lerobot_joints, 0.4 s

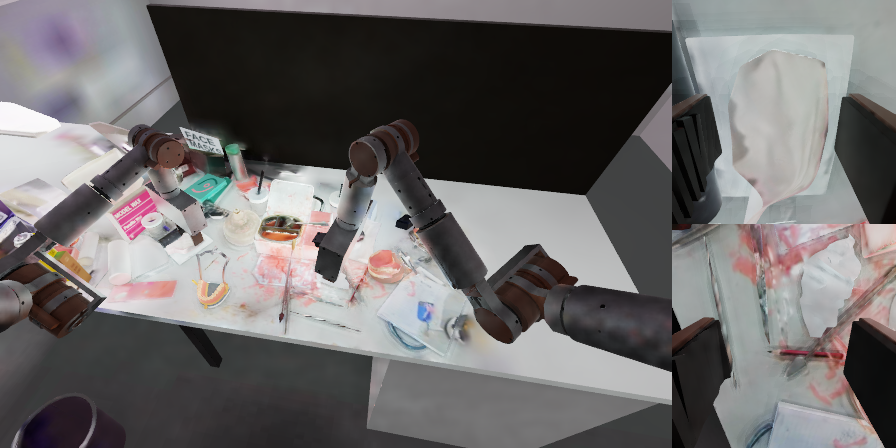R joints -44 104 69 -80 14 117 -22, 543 -4 124, 6 15 -99, 92 -40 -1, 51. L joints -131 -74 119 -75 -33 105 1, 705 375 34, 0 0 -100, -60 -80 0, 50. Torso joints 506. Base. Head 0 47. Camera 153 -2 666, 68 0 -73, 0 -100 0
{"right_j1.pos": -43.8, "right_j2.pos": 103.7, "right_j3.pos": 68.6, "right_j4.pos": -79.6, "right_j5.pos": 14.3, "right_j6.pos": 117.0, "right_j7.pos": -21.6, "right_grip.pos": 71, "left_j1.pos": -131.0, "left_j2.pos": -74.3, "left_j3.pos": 119.4, "left_j4.pos": -75.0, "left_j5.pos": -32.6, "left_j6.pos": 104.7, "left_j7.pos": 1.0, "left_grip.pos": 69, "t1.pos": 505.8, "forward.pos": 0.0, "left.pos": 0.0, "turn_left.pos": 0.0, "pan.pos": 0.0, "tilt.pos": 47.0}

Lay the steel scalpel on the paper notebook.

{"right_j1.pos": -36.8, "right_j2.pos": 109.2, "right_j3.pos": 63.3, "right_j4.pos": -56.2, "right_j5.pos": 13.8, "right_j6.pos": 108.1, "right_j7.pos": -23.1, "right_grip.pos": 25, "left_j1.pos": -135.4, "left_j2.pos": -75.5, "left_j3.pos": 117.5, "left_j4.pos": -83.9, "left_j5.pos": -33.3, "left_j6.pos": 115.5, "left_j7.pos": -10.2, "left_grip.pos": 53, "t1.pos": 505.9, "forward.pos": 0.0, "left.pos": 0.0, "turn_left.pos": 0.1, "pan.pos": 0.0, "tilt.pos": 46.9}
